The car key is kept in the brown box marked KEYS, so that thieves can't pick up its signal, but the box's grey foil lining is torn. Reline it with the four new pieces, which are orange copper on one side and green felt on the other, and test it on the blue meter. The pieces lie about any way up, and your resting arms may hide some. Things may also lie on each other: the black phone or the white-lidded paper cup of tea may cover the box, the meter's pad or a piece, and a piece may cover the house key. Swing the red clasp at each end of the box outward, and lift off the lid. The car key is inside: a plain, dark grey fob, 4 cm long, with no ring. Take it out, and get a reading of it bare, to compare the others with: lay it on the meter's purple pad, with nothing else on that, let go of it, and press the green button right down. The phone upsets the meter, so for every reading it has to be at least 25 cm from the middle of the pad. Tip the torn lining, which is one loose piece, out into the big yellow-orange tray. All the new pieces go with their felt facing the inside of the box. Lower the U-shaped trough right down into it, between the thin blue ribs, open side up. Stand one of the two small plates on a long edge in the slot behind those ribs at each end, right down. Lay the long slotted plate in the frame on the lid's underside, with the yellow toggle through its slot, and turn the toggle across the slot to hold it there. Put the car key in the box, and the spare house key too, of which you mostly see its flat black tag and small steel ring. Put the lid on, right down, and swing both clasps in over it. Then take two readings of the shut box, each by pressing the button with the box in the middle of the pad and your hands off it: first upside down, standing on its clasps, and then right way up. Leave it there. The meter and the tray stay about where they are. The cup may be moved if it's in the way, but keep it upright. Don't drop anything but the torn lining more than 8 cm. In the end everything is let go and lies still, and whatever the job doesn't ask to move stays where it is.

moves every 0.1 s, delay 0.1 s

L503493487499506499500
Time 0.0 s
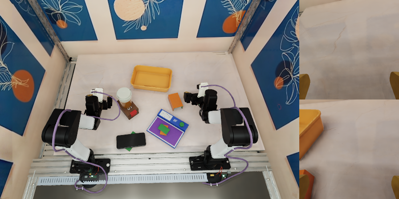C560 R562720391478544587597515517093 L423722387493541591599514501094

L506486474497513498500
L507484473497514498500
L506481470498515498500
L507489465495517498500
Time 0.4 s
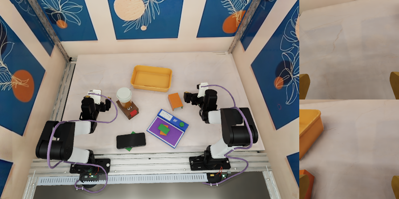C560 R562720391478544587597515517093 L424716382501540592599511494094

L506499466493514499500
L509494464493516498500
L512493461493519497500
L515486457494522496500
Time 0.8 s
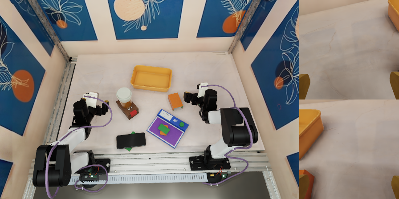C560 R562720391478544587597515517093 L424709371515540590598509480094

L522481458496525495500
L531478466497527495500
L534468476500527494500
L538467486502526495500
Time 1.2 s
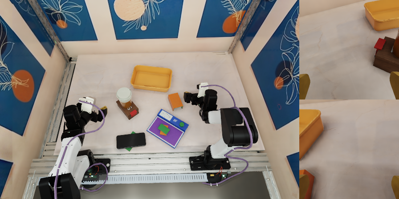C560 R562720391478544587597515517093 L428704362532540586593505464094

L541473492502524497500
L542483497501521497500
L540487501501519498500
L532487504501514498500
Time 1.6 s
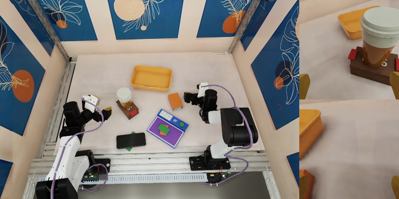C560 R562720391478544587597515517093 L440698360551538577583501444094

L524483506504511498500
L520478508507508498500
L517475509509507498500
L515476510508506497500
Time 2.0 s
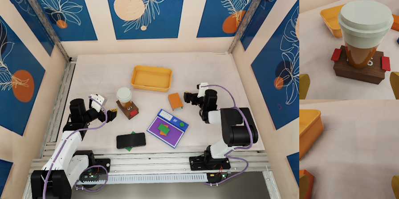C560 R562720391478544587597515517093 L447701360559542569577497436094

L513477510508505497500
L513477510507505497500
L513476509507505497500
L513476509507505497500
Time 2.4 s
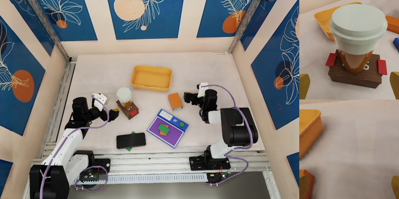C560 R562720391478544587597515517093 L450701361562541567574497433094

L511477508507504497500
L508478507507503497500
L506478506507502498500
L505478506507502498500
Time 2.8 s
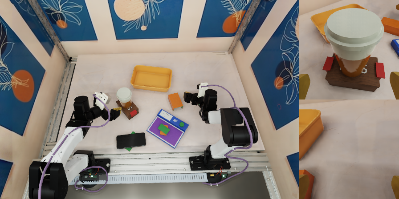C560 R562720391478544587597515517093 L452700362564540566573497431094

L505479506507502498500
L504479506507502498500
L504482505506502498500
L503488502503502498500
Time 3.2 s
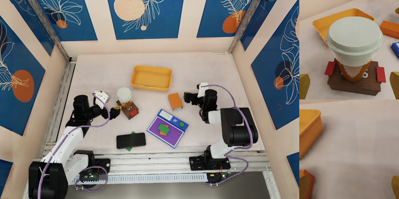C560 R562720391478544587597515517093 L452697363564537567572499431094

L502495500
hold
hold
hold
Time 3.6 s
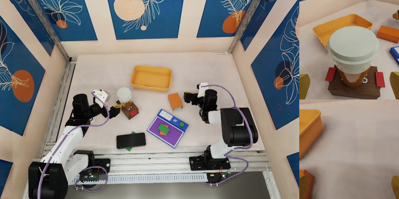C560 R562720391478544587597515517093 L453695363566535567571500430094

hold
hold
L503504502
L506507504
L508508505
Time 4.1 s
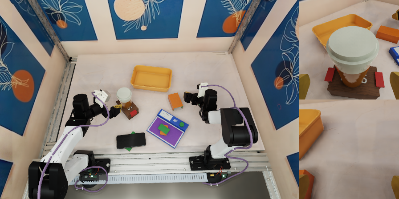C560 R562720391478544587597515517093 L454695363567535566570499429094

L506508506
L503509507501497501500
L502510506501496501500
L502512506500496501500
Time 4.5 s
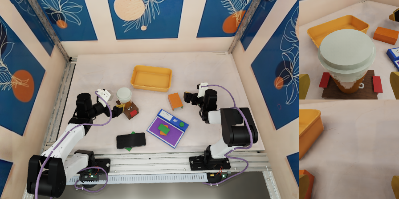C560 R562720391478544587597515517093 L457695365568534565569499428094

L501513504500496502500
L499514502499496502500
L497514500498496502500
L496514499498496502500
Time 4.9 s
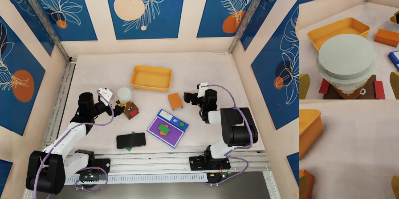C560 R562720391478544587597515517093 L459695366568532566569500428094

L495515498497497502500
L496515498497497502500
L496515498497497502500
L496513498497497501500
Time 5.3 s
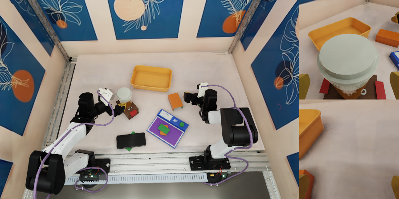C560 R562720391478544587597515517093 L459696366567533566570500429094

L497509499
L499504500
hold
hold
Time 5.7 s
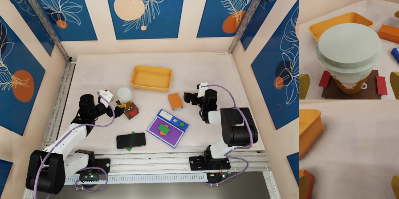C560 R562720391478544587597515517093 L458699366565535567572499430094

hold
hold
hold
L504500506501500500500
L508500512503499500500
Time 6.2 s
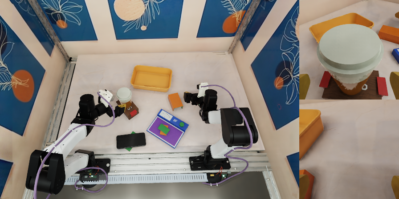C560 R562720391478544587597515517093 L458699366565535567572500430094

L511502515
L512500517503499499500
L511498519504498499500
L512496520504498499500
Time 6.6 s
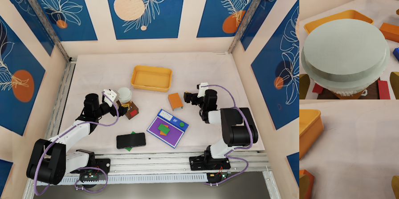C560 R562720391478544587597515517093 L462703369566537566571499430094

L512495519504499499500
L513493518504500499500
L509487517505500499500
L505483514505499499500
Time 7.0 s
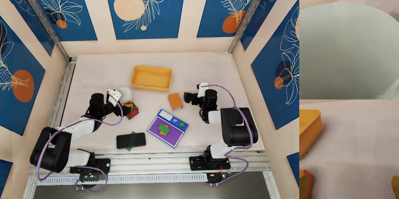C560 R562720391478544587597515517093 L465709371566539564571497429094

L502481512506499498495
L502482510505499499495
L502483509505500499490
L502485509504500499490
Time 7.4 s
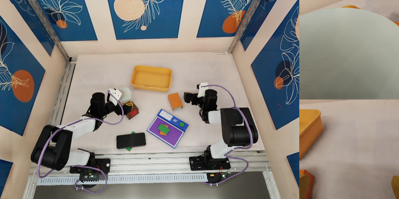C560 R562720391478544587597515517093 L466707373566538565571498430085

L501487507503500499490
L500493504502500500490
L500498501501500500490
L499500500500500500490
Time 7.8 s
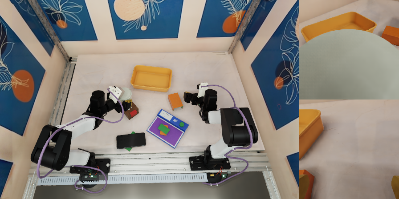C560 R562720391478544587597515517093 L466704374566535567571500430075

L499500500500500500495
L500500500500500500495
L499490497498500501495
L498480495495500501505
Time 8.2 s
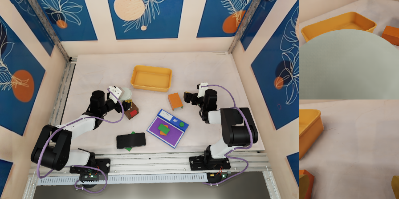C560 R562720391478544587597515517093 L466704374566535566571499430075

L498467496496500501500
L499453498
L494445510505503498500
L488441521510505497500
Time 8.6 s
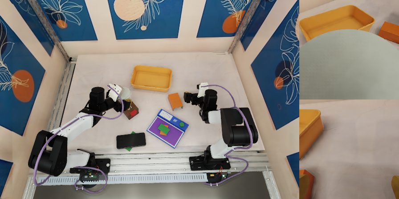C560 R562720391478544587597515517093 L466699374564544563572494430075

L480448529511505496500
L478458531510506497500
L487471523508507498500
L488476521507507499500
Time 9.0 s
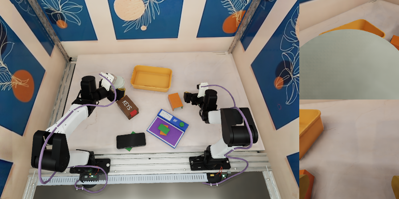C560 R562720391478544587597515517093 L457690383563540566573496432075

L486474523508508499500
L487472523509507498500
L483472526510506499500
L483474526509506499500
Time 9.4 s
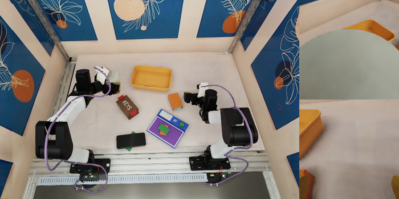C560 R562720391478544587597515517093 L450689392563541566574495432075

L487476522509507499500
L484479525508506499500
L482482525508507499500
L486482522508507499500
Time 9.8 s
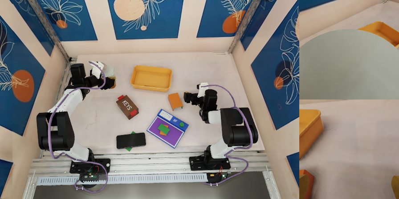C560 R562720391478544587597515517093 L444688400563540566574496432075

L483484524508506499500
L482485524507507498500
L486484521507507498500
L483486523508506499500
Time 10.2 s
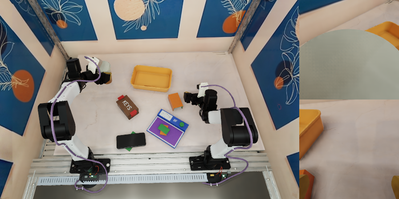C560 R562720391478544587597515517093 L437690409563540567574496433075

L482488523507506499500
L487487521507507499500
L484490522507507499500
L482492523506507498500
